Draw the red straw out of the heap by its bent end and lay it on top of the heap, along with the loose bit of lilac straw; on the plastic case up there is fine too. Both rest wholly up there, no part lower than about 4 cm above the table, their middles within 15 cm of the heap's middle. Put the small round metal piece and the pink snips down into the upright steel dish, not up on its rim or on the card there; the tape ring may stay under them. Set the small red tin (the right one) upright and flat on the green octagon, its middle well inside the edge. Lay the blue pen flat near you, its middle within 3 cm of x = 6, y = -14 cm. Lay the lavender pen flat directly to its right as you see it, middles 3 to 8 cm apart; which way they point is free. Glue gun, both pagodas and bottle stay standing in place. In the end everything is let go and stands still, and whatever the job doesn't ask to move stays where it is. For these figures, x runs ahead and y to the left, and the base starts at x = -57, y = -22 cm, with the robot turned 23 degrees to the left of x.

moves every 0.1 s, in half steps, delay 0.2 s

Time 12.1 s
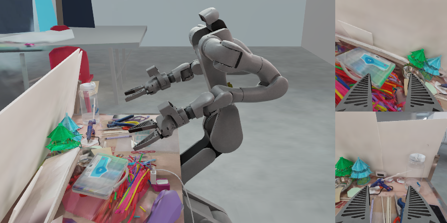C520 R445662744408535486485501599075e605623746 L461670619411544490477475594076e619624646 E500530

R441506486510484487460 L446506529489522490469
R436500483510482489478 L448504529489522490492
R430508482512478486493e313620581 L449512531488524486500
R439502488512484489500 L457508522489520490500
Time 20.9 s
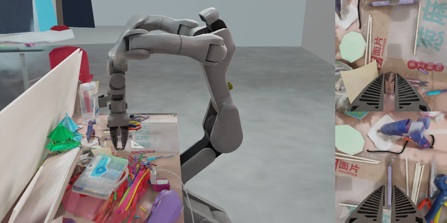C520 R437706720497600497473502596020e468581787 L447704669499600500598501519025e475559620 E500530

L489490492500484500490
L476484487500468502490
R500502500 L464484481499462506490
Re491476489 L466484481499462506490
Re492472487 L466484481501462506490e504484501
R490494497 L462484481501460506490e505478505
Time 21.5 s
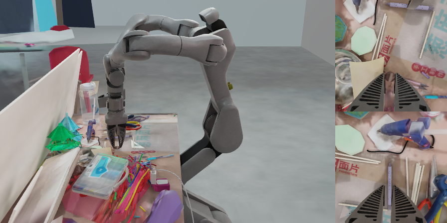C520 R438707721498600497474502596020e468581787 L443701667497600499591503542025e475559619 E500530

L452480485501460508490
R503504505 L454484486501462508490
R504504503e493480489 L456490482501462506490
R502502502e494478487 L456492482503462506490
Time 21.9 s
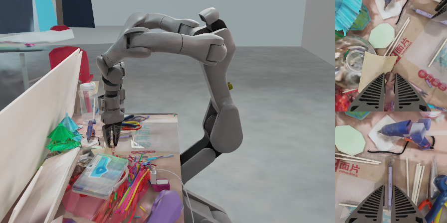C520 R436706720497600497473502596020e467578786 L438698664495600499576505565025e476557618 E500530

R494494497 L454494480503462508490
L456496480503460508490
L456496480503460506490
L454498480503460506490
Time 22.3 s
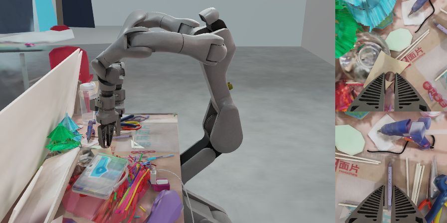C520 R436706720497600497473502596020e466576785 L431697662491600499556506583025e476557617 E500530

L454498480503460508490
Re495488491 L459500478503462506490
Re495488491 L461502478503462506490
R496498497 L461502478501460506490
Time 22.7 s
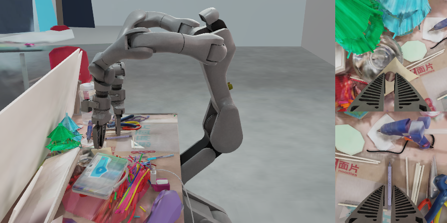C520 R437706721498600497474502596020e466575785 L423697659488599499531505595025e476558615 E500530

L463508479503460506490
L463512479503460506490
L468524480503468505490
L474532484503474505490
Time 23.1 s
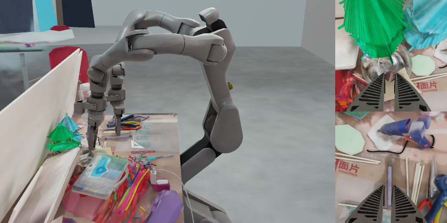C520 R437706720497600497473502596020e466574784 L415698656485599497504504600025e476560614 E500530

L483544490502486502490
L489552492
L492544497
L494532497
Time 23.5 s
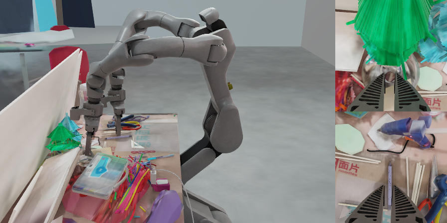C520 R437706720497600497473502596020e466574784 L411705654483599497493502600025e475565614 E500530

L494520497
L496514497
L496508497
L494504497
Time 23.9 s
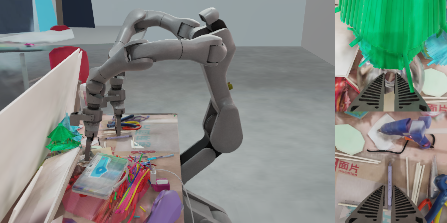C520 R437706720497600497473502596020e466574784 L411709654484599497493502600025e474568615 E500530

L494502497500500502514
L494502497500500502511
L497502495500500500510
L497502495
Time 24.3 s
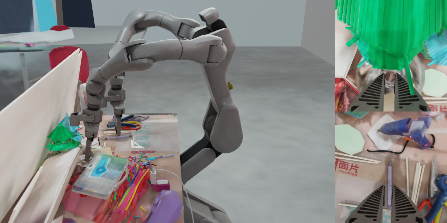C520 R437706720497600497473502596020e466574784 L411710655483599497493502600033e474569615 E500530

hold
hold
hold
L504480501
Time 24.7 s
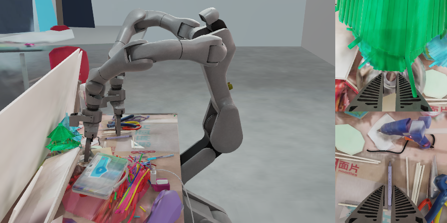C520 R437706720497600497473502596020e466574784 L410710654483599497493502600034e474568615 E500530

L506462501
L506456501
Re497492494 L502470502
Re497492494 L502476502
L504476503
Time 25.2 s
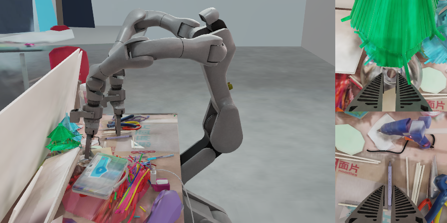C520 R437706720498600497473502596020e466574784 L411704654483599497494502600034e475565613 E500530

L504474503
L504478503
L501482504
L501484504
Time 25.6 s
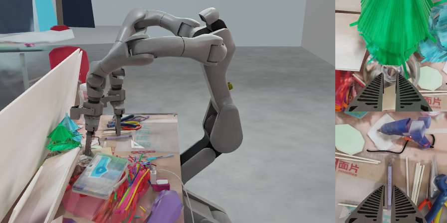C520 R437706720497600497473502596020e466573783 L412701654483599497494502600034e476563612 E500530

L504484503
L504484503
L502484502
L502490502
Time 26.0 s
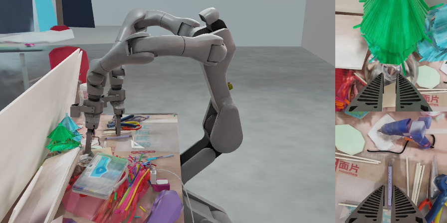C520 R437706720497600497473502596020e466573783 L413698654483599497494502600034e476561612 E500530

L502494502
L500496502
L500496502
L500496502
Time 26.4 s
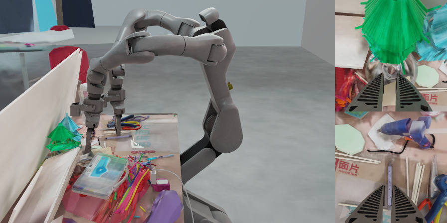C520 R437706720497600497473502596020e466573783 L413698654484599497494502600034e477561612 E500530

L500496502
hold
hold
hold
hold
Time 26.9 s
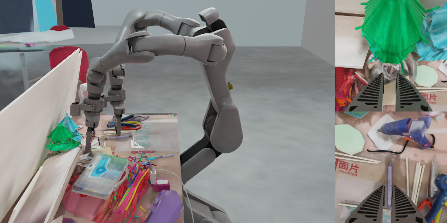C520 R437706720497600497473502596020e466573783 L413697654484599497493502600034e477560612 E500530

R501512504500502498500
R501524506
R505526505
R506520503
R502512502
R502510502
